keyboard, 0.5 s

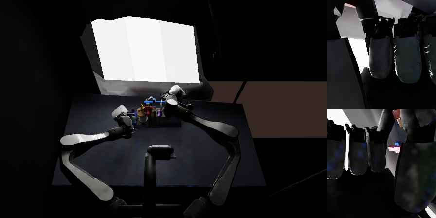R 119 943 679, 25 97 1, 5 0 -100, 13, tips 30 92 68, 32 54 72, 19 75 5, 35 73 -7, 50 72 -24. L -179 1049 659, 58 51 63, -76 5 65, 14, tips 38 -97 65, 37 -57 67, 19 -76 8, 34 -73 -5, 46 -74 -24. Camera 1137, 1 82 57, 100 -2 0

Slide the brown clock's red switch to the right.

R> x13 L> r4 s1 x14
